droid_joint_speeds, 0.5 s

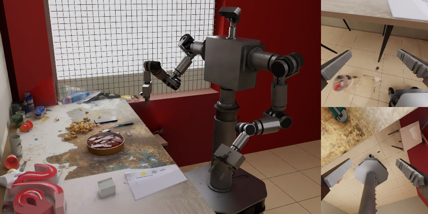R joints 133 -84 65 86 25 -123 -109, 396 -429 129, 0 0 -100, -67 -74 0, 78. L joints -79 -90 107 -99 21 42 -25, 503 427 21, 75 -1 -66, -1 -100 0, 78. Torso joints 56. Base. Camera 1478 1394 874, -52 -79 -34, -84 55 0

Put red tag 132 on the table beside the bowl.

[0.00, 0.00, 0.00, 0.00, 0.00, 0.00, 0.00, 0.01, 0.00, 0.00, 0.00, 0.00, 0.00, 0.00, 0.00, 0.00, 0.000, 0.048, -0.013, 0.079]
